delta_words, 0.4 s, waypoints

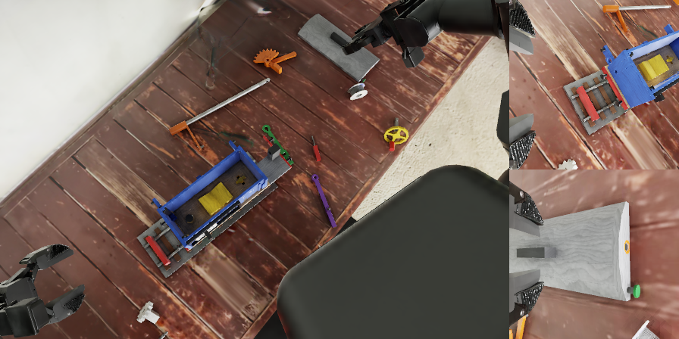R 298 889 661, -37 87 34, -68 -1 -73, 40. L -381 746 -16, 34 85 41, 26 34 -91, 69. Camera 953, 0 96 27, 100 0 0

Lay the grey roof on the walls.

R left 5 down 13 away 6 tipaway 0 close 1 L right 0 open 1
